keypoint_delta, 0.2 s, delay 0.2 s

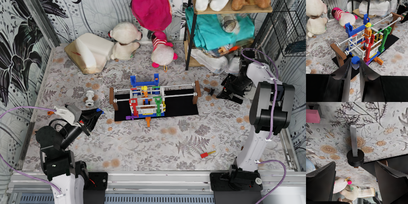R 294 903 556, -15 98 11, -43 3 -90, 71. L -230 730 371, 62 -2 78, 78 1 -62, 13. Camera 963, -3 87 49, 100 3 0

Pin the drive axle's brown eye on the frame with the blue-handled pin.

R494516506481500463519498539 L500500500490500508510500492
